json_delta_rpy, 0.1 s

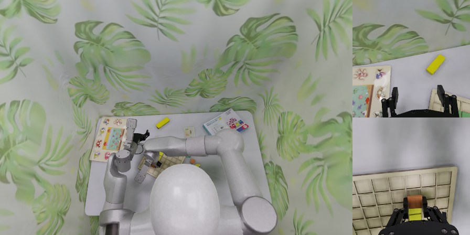R 315 143 35, -2 10 -100, 52 85 7, 24. L 463 202 174, 79 -16 -59, -18 -98 3, 71. Camera 6 23 1216, 45 -2 -89, -6 -100 -1

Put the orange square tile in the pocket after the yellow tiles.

{"right": {"position": {"x": -0.7, "y": 0.4, "z": -0.7}, "grip": 0.25}}
